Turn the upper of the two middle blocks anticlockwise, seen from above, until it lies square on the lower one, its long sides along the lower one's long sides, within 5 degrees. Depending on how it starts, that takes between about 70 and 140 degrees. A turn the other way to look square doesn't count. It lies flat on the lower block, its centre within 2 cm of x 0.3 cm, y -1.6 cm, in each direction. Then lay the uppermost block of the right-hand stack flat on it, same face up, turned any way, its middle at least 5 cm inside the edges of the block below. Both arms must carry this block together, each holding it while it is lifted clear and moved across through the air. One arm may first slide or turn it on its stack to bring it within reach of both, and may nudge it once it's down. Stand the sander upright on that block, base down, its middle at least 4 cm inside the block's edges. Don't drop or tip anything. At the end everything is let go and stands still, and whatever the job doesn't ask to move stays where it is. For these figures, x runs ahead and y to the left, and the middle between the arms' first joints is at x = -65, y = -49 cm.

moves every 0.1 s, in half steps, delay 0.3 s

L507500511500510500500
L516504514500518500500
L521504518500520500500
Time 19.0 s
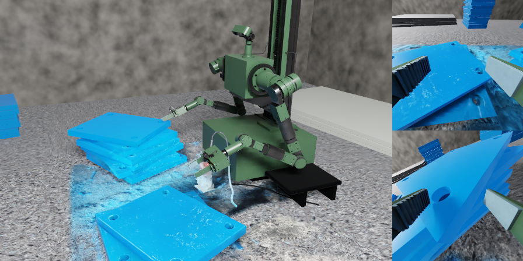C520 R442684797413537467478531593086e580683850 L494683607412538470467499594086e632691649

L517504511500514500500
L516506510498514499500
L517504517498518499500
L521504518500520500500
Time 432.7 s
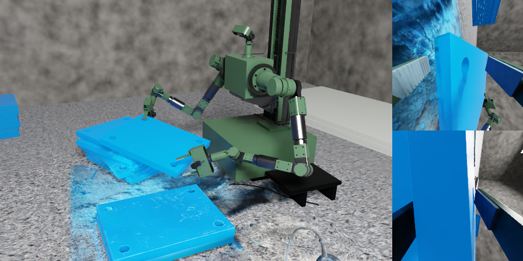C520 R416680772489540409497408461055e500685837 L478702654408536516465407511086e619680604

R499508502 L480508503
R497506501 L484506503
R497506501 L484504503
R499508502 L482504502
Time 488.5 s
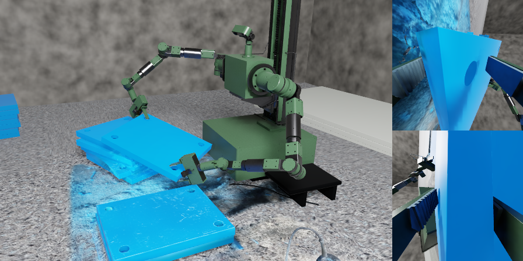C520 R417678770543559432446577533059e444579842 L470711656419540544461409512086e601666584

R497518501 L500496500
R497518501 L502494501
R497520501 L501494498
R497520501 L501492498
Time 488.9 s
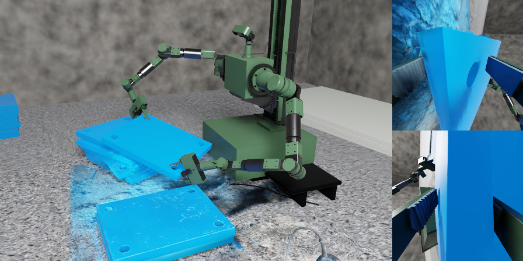C520 R417679770543559431447578533059e444580842 L470710656419540544461409512086e601666584

R496522501 L501492498
R495524502 L500492500
R497526501 L501494498
R497526501 L500494500
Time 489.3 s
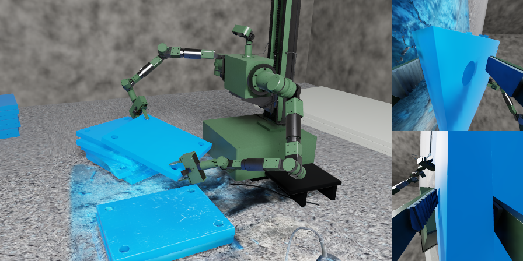C520 R417679770543558431447578533059e444580842 L470709656419540544461409512086e601665583

R496524501 L500496500
R497524501
R497524501
R496524501
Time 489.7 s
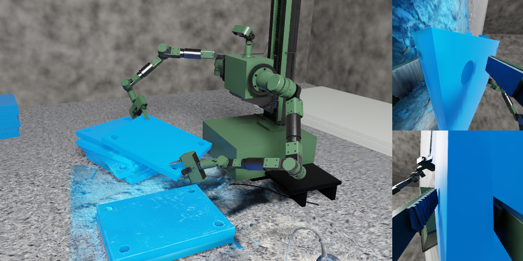C520 R417679770543558431447578533059e444581842 L471708656419540543461409512086e601665582

R497524501
R497524501
R496524501
R496524501
R497524501
R497524501
R496524501
R496524501
R497524501
R497524501 L500502500
R496524501 L501504498
R496524501 L501506498
R497524501 L501508498
R497524501 L497506501
R496524501 L496506501
R496524501 L493504502
R496524501 L493502502
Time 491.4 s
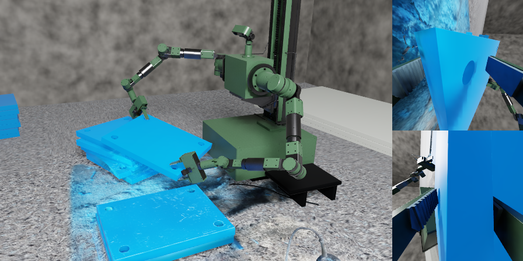C520 R417679770543558431447578533059e444581842 L471709656420540543461409512086e601665583

R497524501
R497524501
R496524501
R496524501
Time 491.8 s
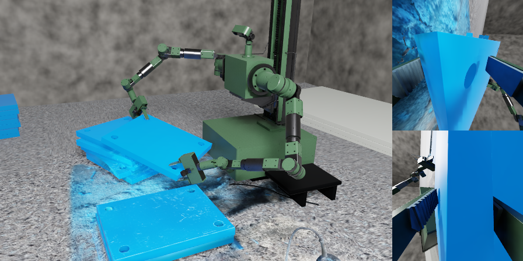C520 R417679770543558431447578533059e444581842 L470709656419540543461409512086e600665583

R496524501
R497524501
R497524501
R496524501
R496524501
R497524501
R497524501
R496524501
R496524501
R497524501 L497502501
R497524501 L497502503
R496524501 L494502504
R496524501 L492502504
R497524501 L492502504
R497524501 L492502504
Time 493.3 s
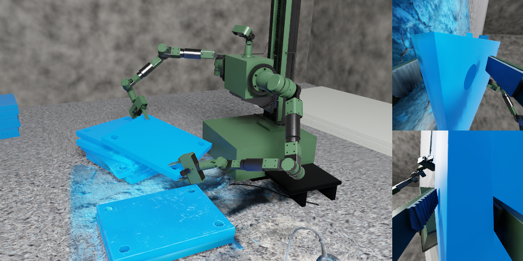C520 R417679770543558431447578533059e444581842 L469710656419540543461409512086e599665583

R496524501 L492502504
R496524501 L492502504
R496524501 L494502504
R497524501 L495502502
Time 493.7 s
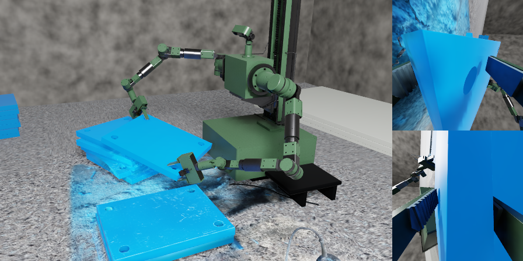C520 R417679770543558431447578533059e444581842 L467710657419540543461409512086e598666584

R497524501 L497502501
R496524501
R496524501 L500500500498500499491
R496524501 L500500500498500499491
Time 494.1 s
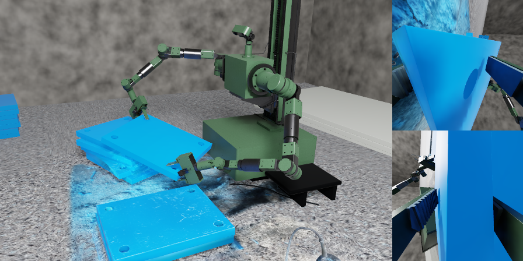C520 R417679770543558431447578533059e444581842 L466711657419540543461409512086e597666585

R496524501 L498500499500500500483
R497524501 L500500500500500500483
R497524501 L500500500500500500483
R496524501 L500500500500500500491
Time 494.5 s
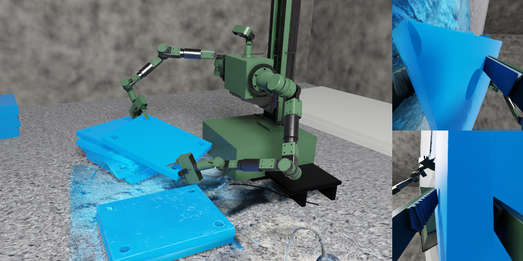C520 R417679770543558431447578533059e444581842 L466711658420541543461409513079e596666585

R497524501 L500500500500500500491
R497524501 L500500500500500500491
R496524501
R496524501
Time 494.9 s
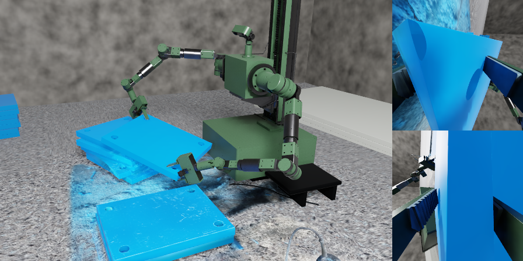C520 R417679770543558431447578532059e444581842 L466711658420541543461409513078e596666585

R497524501
R497524501
R496524501
R496524501
R497524501
R497524501
R497524501
R497524501
R497524501
R497524501
R497522501 L499498502
R496520501 L497494501
R497516501 L497492501
R497514501 L497488503
R497508501 L497490501
R499506502 L498492499498500499490
R499502502 L500492500
